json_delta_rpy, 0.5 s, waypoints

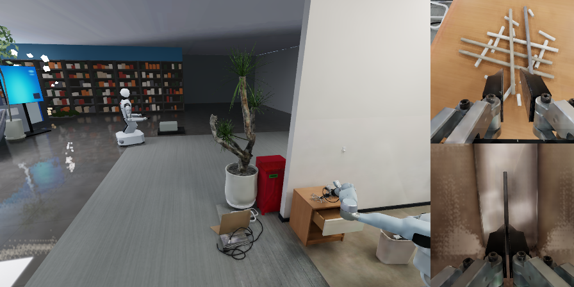R 394 -358 36, 2 10 -99, 97 -24 0, 3. L 745 200 418, 70 12 -71, 17 -98 0, 17. Camera -629 1500 1481, 93 -20 -32, -22 -98 0

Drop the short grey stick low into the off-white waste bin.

{"right": {"position": {"x": 1.9, "y": 2.0, "z": 1.0}, "rotation": {"roll": -0.2, "pitch": -0.1, "yaw": 0.0}, "grip": 0.19}, "left": {"position": {"x": -0.1, "y": -1.1, "z": -18.8}, "rotation": {"roll": -0.1, "pitch": 0.1, "yaw": 0.1}, "grip": 0.17}}
